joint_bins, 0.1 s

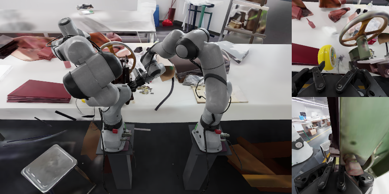R joints 59 25 -12 -123 103 126 -142, 314 265 123, -24 85 -47, 96 26 -2, 15. L joints 14 -50 22 -154 2 128 29, 347 513 368, 45 -3 -89, 1 -100 4, 88. Camera -724 101 966, 75 0 -66, 0 -100 0

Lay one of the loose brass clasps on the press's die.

128 129 128 130 127 128 129 1 128 128 128 128 128 128 128 253
